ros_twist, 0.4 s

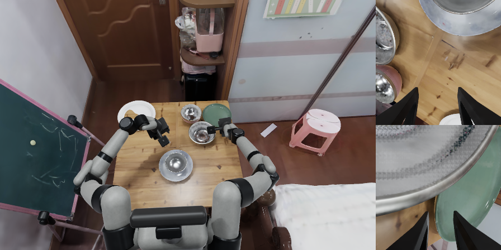R 612 -271 32, 62 12 -78, 77 13 63, 27. L 497 56 154, 14 -31 -94, -39 85 -34, 44. Camera -124 -42 1148, 56 -2 -83, -5 -100 -1

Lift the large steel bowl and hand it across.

right_twist: {linear: {x: -0.129, y: 0.060, z: 0.085}, angular: {x: -0.12, y: 0.26, z: 0.49}}
right_gripper: {position: 0.035}
left_twist: {linear: {x: 0.000, y: 0.000, z: 0.000}, angular: {x: 0.00, y: 0.00, z: 0.00}}
left_gripper: {position: 0.044}
